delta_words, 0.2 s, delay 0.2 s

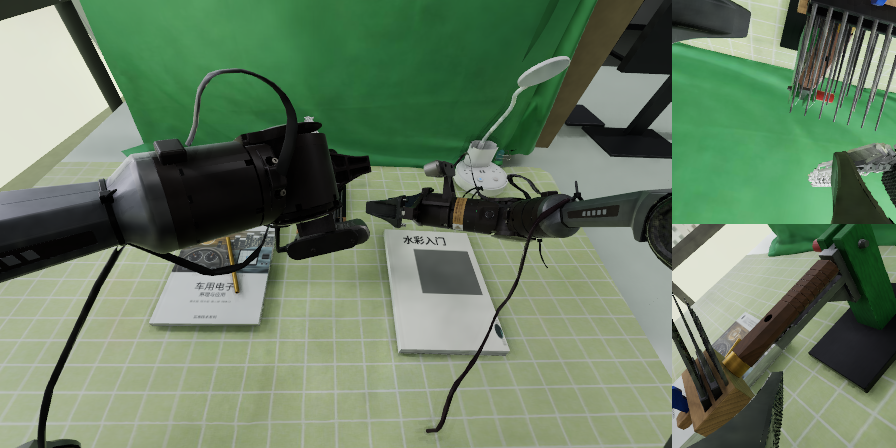R 110 406 423, -85 31 44, 53 52 67, 99. L -20 274 340, 3 63 78, -97 19 -12, 22. Camera 515, 3 74 67, 100 -4 0

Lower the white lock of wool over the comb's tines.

R right 0 tipaway 0 open 1 L right 5 down 22 near 8 cw 6 tipleft 11 close 22
